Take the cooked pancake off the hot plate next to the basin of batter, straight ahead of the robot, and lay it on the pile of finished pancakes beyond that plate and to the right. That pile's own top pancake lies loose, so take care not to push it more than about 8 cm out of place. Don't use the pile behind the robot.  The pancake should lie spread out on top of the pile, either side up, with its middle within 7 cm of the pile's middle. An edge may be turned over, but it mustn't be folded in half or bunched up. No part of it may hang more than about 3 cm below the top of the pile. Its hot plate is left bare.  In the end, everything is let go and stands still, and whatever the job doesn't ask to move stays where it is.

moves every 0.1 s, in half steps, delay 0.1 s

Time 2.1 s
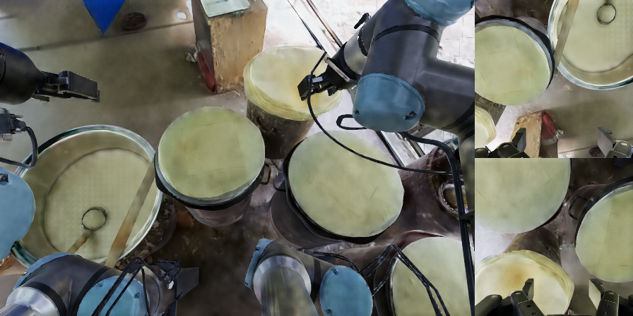C564 R548615351490595531404498473069 L422587323501588547400501500088

R412636596477466497484
R413638594477466497488
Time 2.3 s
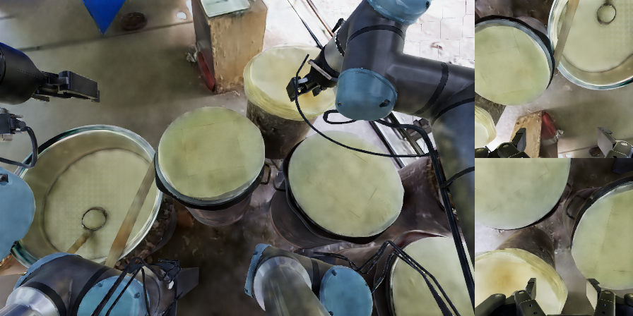C564 R544621355488596527405498468064 L422587323501588547400501500088

R415640590476464498484
R415642587475464497487
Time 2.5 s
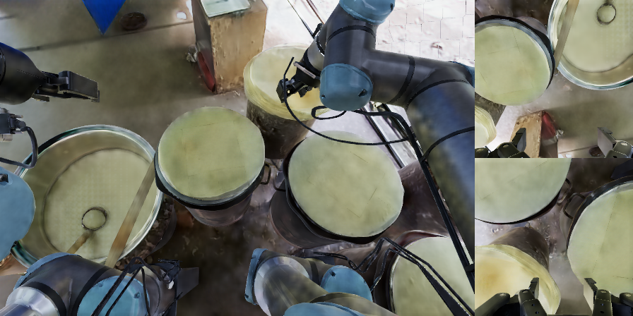C564 R537632362487597520409496460057 L422587323501588547400501500088

R416646583475462497483
R418650579473460498487
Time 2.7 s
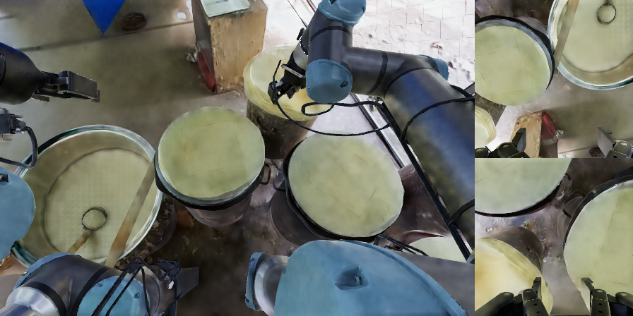C564 R532640367486598514412494453051 L422587323501588547400501500088

R420654573472458497489
R420656567470456498494
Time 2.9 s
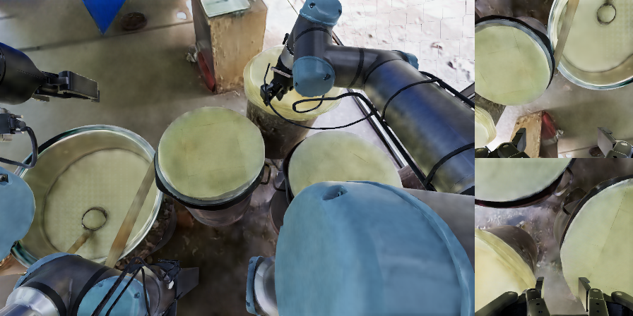C564 R529647371486599509415492448045 L422587323501588547400501500088

R426652556469456497500
R432648548470456498500
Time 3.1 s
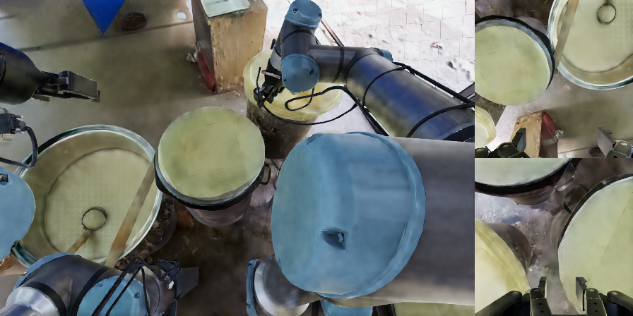C564 R523658376486599499421488439040 L422587323501588547400501500088

R443632536477466497500
R452616528484476498500
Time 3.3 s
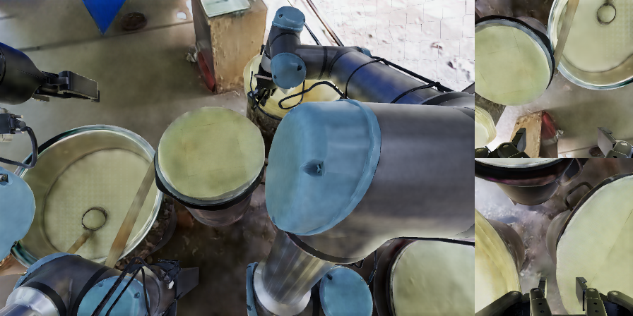C564 R519667379487599492427485433040 L422587323501588547400501500088

R463592520490486499500
R473572513496492499500
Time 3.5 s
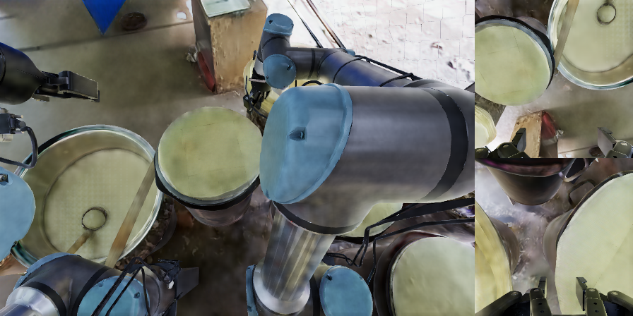C564 R516674380488599488430483431040 L422587323501588547400501500088

R483546508
R490528507
